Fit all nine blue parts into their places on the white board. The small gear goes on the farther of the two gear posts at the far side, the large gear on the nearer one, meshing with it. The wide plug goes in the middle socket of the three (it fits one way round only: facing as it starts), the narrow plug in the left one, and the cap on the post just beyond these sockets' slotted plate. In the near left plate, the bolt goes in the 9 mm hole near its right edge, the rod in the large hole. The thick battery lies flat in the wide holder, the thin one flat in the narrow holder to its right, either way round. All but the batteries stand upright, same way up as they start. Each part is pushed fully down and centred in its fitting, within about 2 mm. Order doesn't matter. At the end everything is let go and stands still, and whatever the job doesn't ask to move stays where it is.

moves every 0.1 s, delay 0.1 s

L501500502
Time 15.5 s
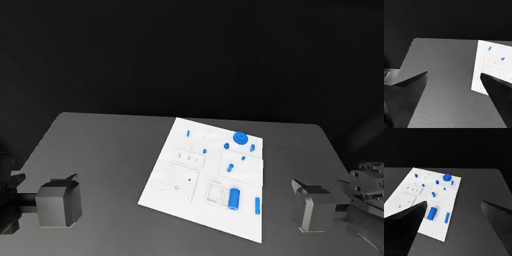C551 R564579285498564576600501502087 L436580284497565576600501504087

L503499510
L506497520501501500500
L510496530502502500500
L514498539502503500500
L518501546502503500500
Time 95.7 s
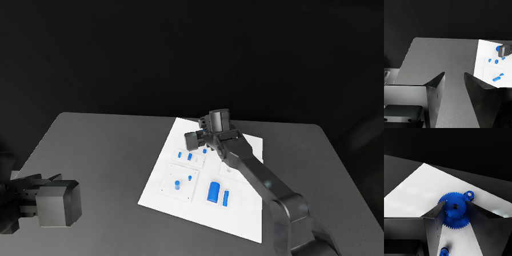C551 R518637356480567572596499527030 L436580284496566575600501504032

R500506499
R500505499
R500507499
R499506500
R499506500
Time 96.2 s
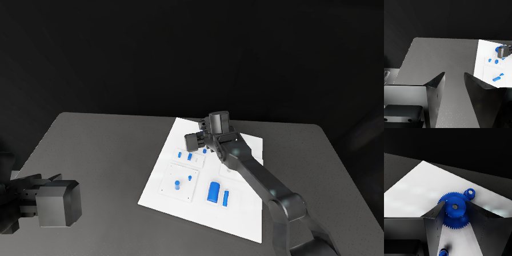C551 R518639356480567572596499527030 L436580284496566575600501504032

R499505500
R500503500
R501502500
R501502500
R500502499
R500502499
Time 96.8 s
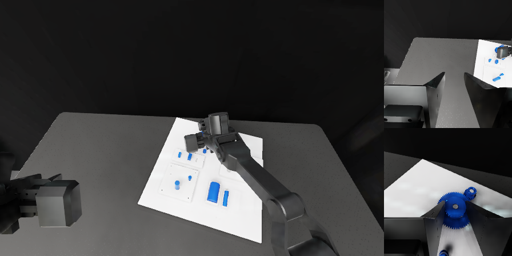C551 R518640356480567572596499527030 L436580284496566575600501504032

hold
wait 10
R499500500501500500515
R500499501501500500515
R500495500500500500509
R498490498
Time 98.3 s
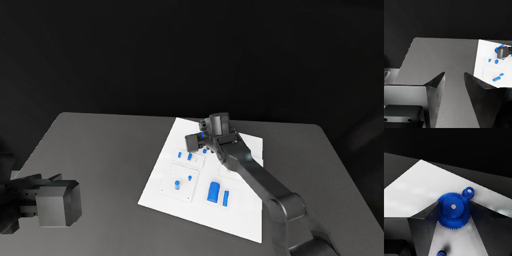C551 R518640356481566572596499527045 L436580284496566575600501504032

R500487495
R502485494
R501489496
R501494500
R501498501
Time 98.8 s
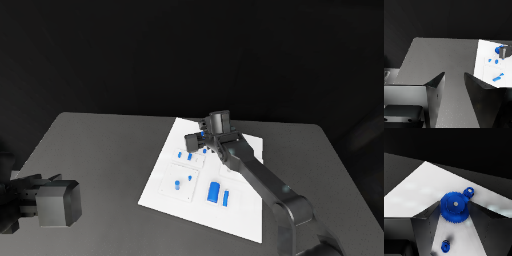C551 R518636354480567571596499528043 L436580284496566575600501504032

R502497501
R501496501
R501497501
R501497501
hold
R500500487496499499500
R501502459488498496500
R502503450486497496500
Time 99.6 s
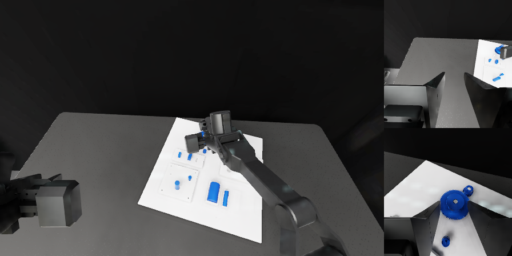C551 R518636350481570569596499528043 L436580284496566575600501504032

R501502471492498498500
R501501493
hold
hold
hold
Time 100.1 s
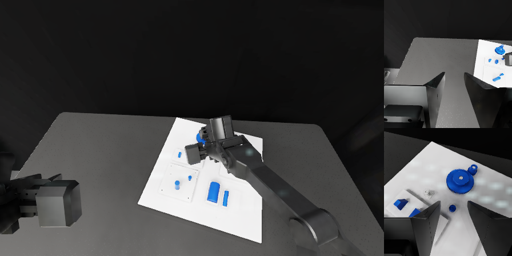C551 R519636340481577561595500530043 L436580284496566575600501504032

hold
R499502500500500500495
R500503500500500500495
R500504500500500500490
R500505500500500500491
R500506500500500500494
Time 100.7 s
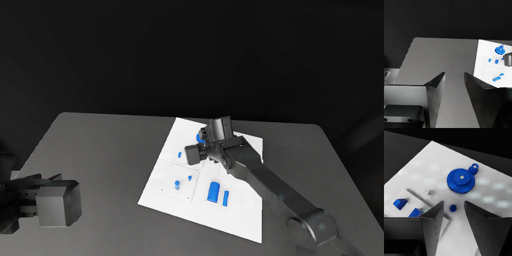C551 R518637340481577561595500530028 L436580284496566575600501504032

R500505500
R500505500
R500506500
R499506500
R499505500
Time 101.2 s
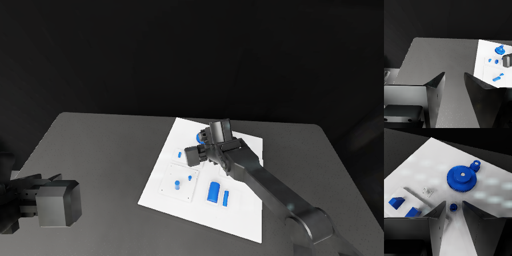C551 R518639340481576561595500530025 L436580284496566575600501504032

R500505500
R500505501
R500505501
R500505500
R500505500
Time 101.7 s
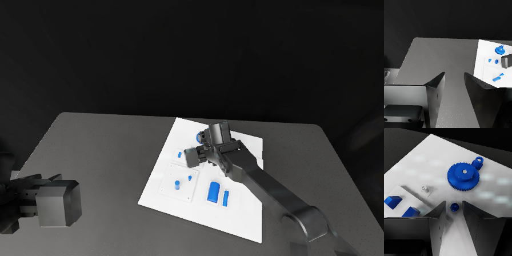C551 R518641340481577561595500530025 L436580284496566575600501504032

R500503500
hold
hold
hold
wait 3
R500500500500500500475
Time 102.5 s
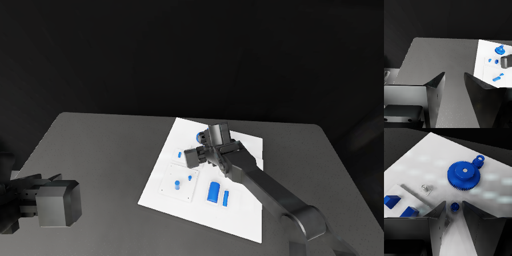C551 R518642340481577561595500530025 L436580284496566575600501504032

R500500500500500500475
R500500500500500500489
R500500500500500500490
R500496500500500500490
R500492500500500500490
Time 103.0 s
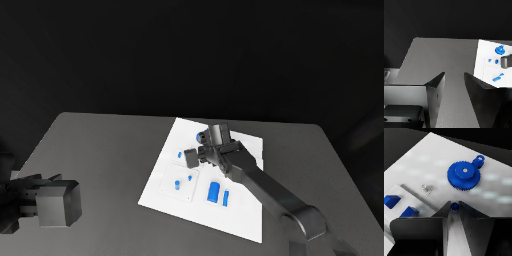C551 R518642340481577561595500530011 L436580284496566575600501504032

R495485501
R489480502
R491486502
R496495500
hold
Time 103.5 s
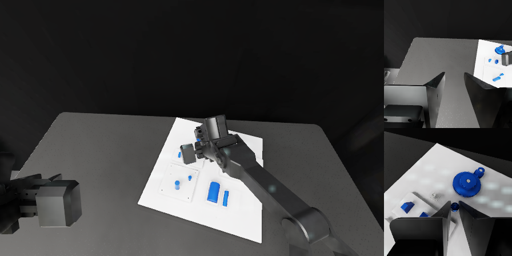C551 R515636340480576561595499531011 L436580284496566575600501504032

hold
hold
hold
R492499503500498500490
R475497507500495500490
R463497509501493500490
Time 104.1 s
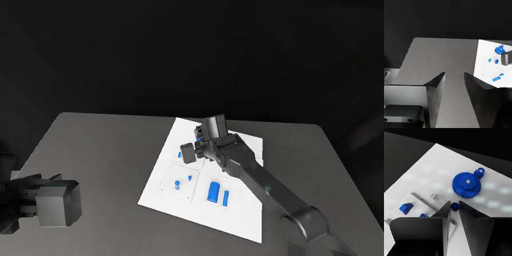C551 R514636341480576561595499532011 L436580284496566575600501504032

R467498506500494500490
R484500502500497500490
R498500501
R502501500
hold
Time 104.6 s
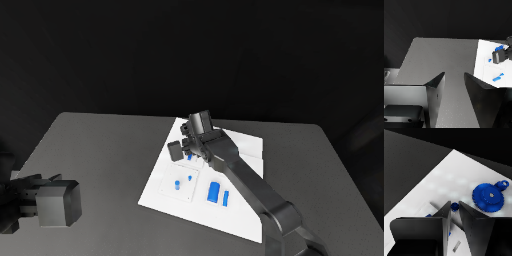C551 R503636343476576560593500538011 L436580284496566575600501504032

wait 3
R500502500
R499504500
R501505500
R500504500
R500504500
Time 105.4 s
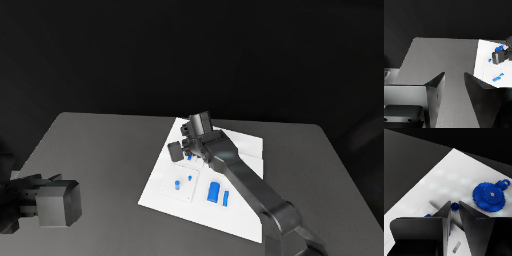C551 R503637343476576560593500538011 L436580284496566575600501504032

R500503501
R500504500
R500504500
R501505499
R501505500
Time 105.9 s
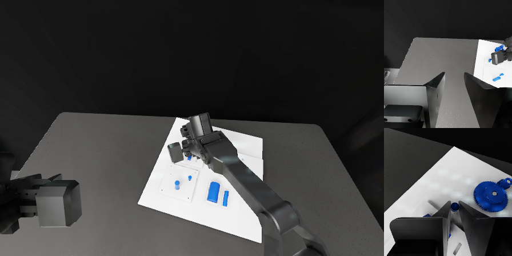C551 R503638343476576560593500538011 L436580284496566575600501504032

R500504500
R501503500
R500502500
R500502500
hold
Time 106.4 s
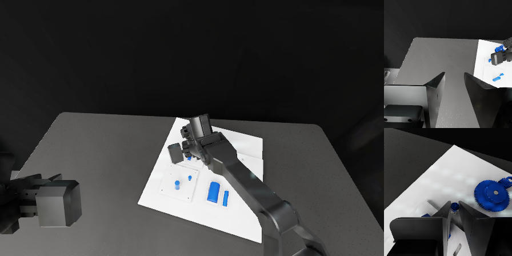C551 R503639343476576560593500538011 L436580284496566575600501504032

R500501500500499500524
R501501499500499500524
R501488499500500500522
R500475499
R513466487501503501500
R527467474502505501500
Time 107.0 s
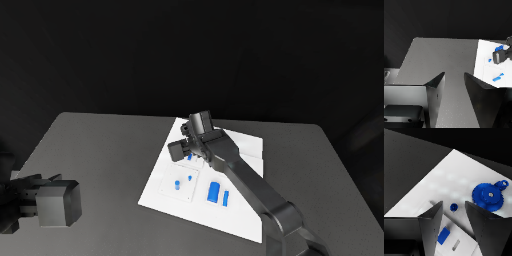C551 R504634342476576560592499538035 L436580284496566575600501504032

R534470467502506501500
R534469468503506500500
R533468468503506500500
R533469467503506501500
R533469467503506501500
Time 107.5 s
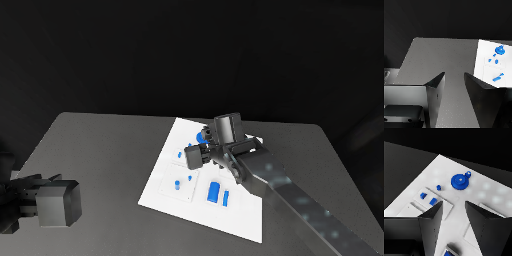C551 R520617327482573565596499528035 L436580284496566575600501504032

R534470467502506501500
R533469467502505501500
R533469467502505501500
R534469467503506501500
R533470467503506500500
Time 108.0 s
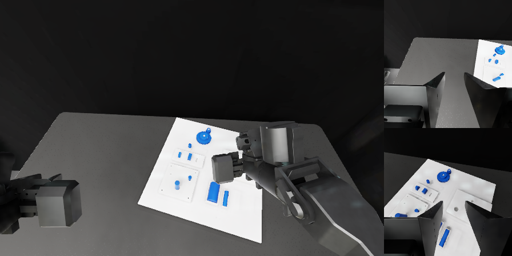C551 R537601311488570570598499518035 L436580284496566575600501504032

R533471467502506500500
R533470467502506501500
R533469467503505501500
R533470467503505501500
R533470466502506501500
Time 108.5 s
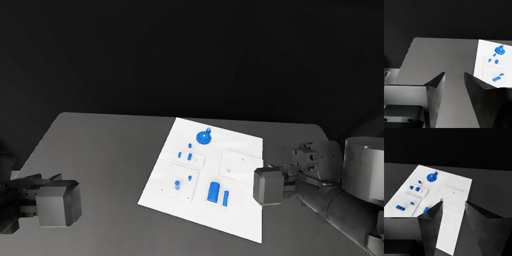C551 R554585295495567574600500507035 L436580284496566575600501504032

R533470466502506501500
R520481480502503500500
R506494493
R498501500
hold
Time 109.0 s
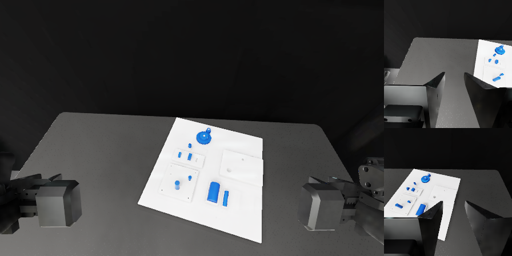C551 R564576285498565576600501501035 L436580284496566575600501504032

hold
hold
hold
hold
hold
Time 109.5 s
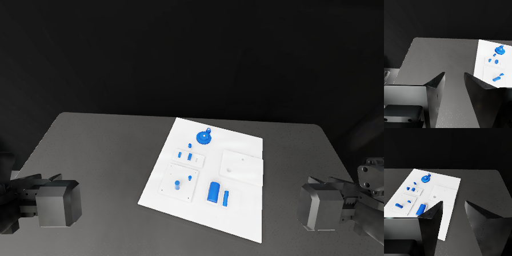C551 R563576285498565576600501502035 L436580284496566575600501504032

hold
hold
hold
hold
hold
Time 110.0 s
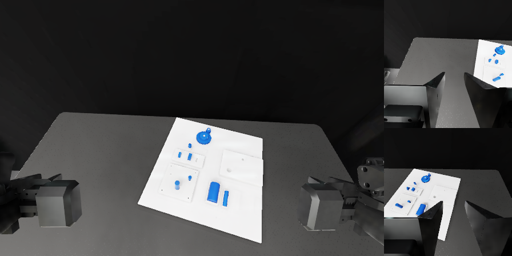C551 R563576285498565576600501502035 L436580284496566575600501504032

hold
hold
hold
hold
hold
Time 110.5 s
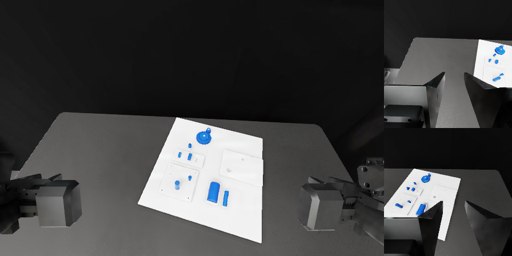C551 R563576285498565576600501502035 L436580284496566575600501504032

done
